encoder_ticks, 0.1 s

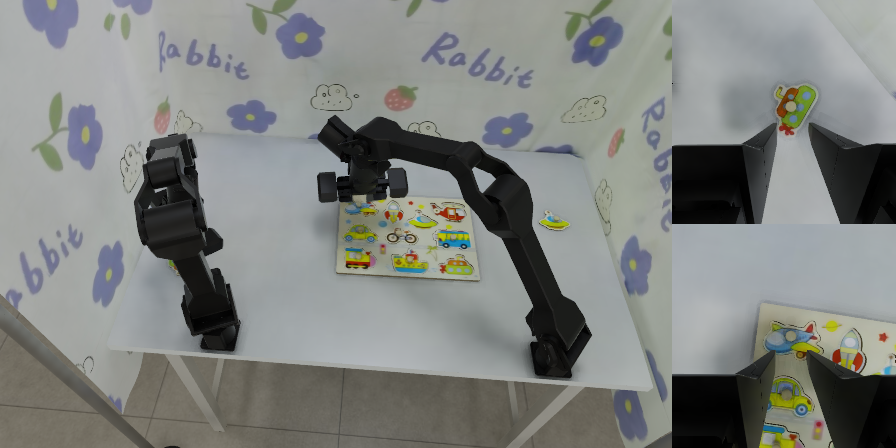R joints 53 131 111 -58 12 42, 325 62 53, 29 5 -96, 16 -99 0, 30. L joints 22 81 48 -61 -10 -114, 171 411 49, -14 14 -98, 70 71 0, 31. Camera -404 56 881, 62 5 -78, 8 -100 0
2649,3537,3311,1389,2181,2526,30,2297,2967,2589,1349,1930,749,31

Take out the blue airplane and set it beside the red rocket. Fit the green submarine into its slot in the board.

2641,3558,3320,1404,2179,2521,31,2321,2964,2562,1380,1929,776,32
